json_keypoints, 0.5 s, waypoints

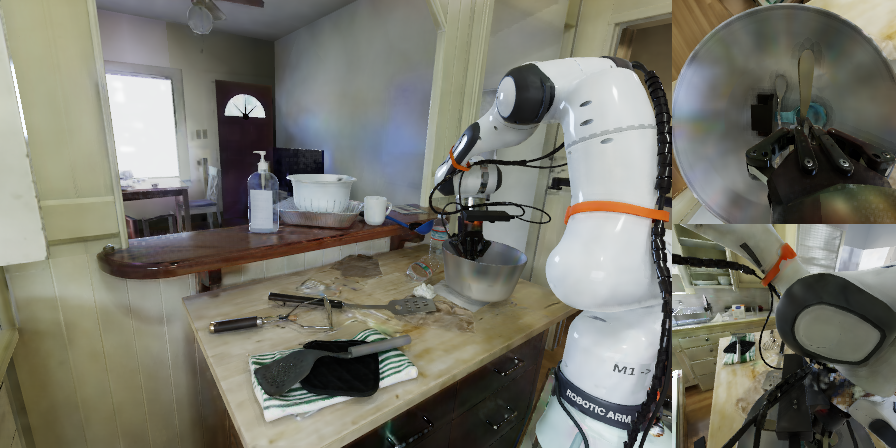R 362 -397 89, -20 19 -96, 70 72 0, 8. Camera 16 638 488, 64 -72 -26, -74 -67 3
{"arm": {"points": [385.5, -420.5, 204.0, 351.8, -407.2, 88.7, 371.6, -386.9, 88.7]}}

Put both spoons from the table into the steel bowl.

{"arm": {"points": [384.6, -421.6, 193.6, 345.0, -417.8, 77.8, 379.3, -382.6, 77.6]}}
